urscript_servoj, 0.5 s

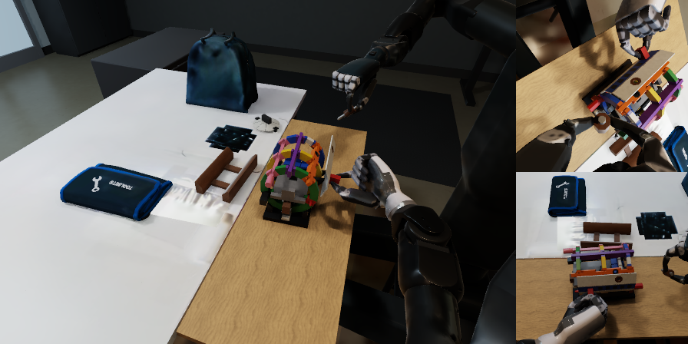R joints -80 -72 97 -33 0 0 -18, 340 -105 211, 9 52 -85, 42 76 50, 15, tips 9 94 175, 10 131 186, -6 89 119, -24 94 123, -44 99 121. L joints -30 45 -74 -41 140 -4 -25, 343 62 119, 99 -6 -14, -6 -100 3, 12, tips -13 105 175, -12 144 177, 3 103 116, 23 104 115, 41 111 118. Camera 312 608 570, 28 -72 -63, -93 -36 0
servoj([-1.3946, -1.2558, 1.6889, -0.5741, 0.0064, -0.0056, -0.3191]) # right
rq_move(209) # right
set_thumb([0.009, 0.094, 0.175]) # right
set_index([0.010, 0.131, 0.186]) # right
set_middle([-0.006, 0.089, 0.119]) # right
set_ring([-0.024, 0.094, 0.123]) # right
set_little([-0.044, 0.099, 0.121]) # right
servoj([-0.5260, 0.7834, -1.2917, -0.7220, 2.4485, -0.0633, -0.4325]) # left
rq_move(219) # left
set_thumb([-0.013, 0.105, 0.175]) # left
set_index([-0.012, 0.144, 0.177]) # left
set_middle([0.003, 0.103, 0.116]) # left
set_ring([0.023, 0.104, 0.115]) # left
set_little([0.041, 0.111, 0.118]) # left

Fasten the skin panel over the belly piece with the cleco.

rq_move(255) # right
servoj([-0.5116, 0.7835, -1.3007, -0.6867, 2.4618, -0.0315, -0.4102]) # left
rq_move(255) # left
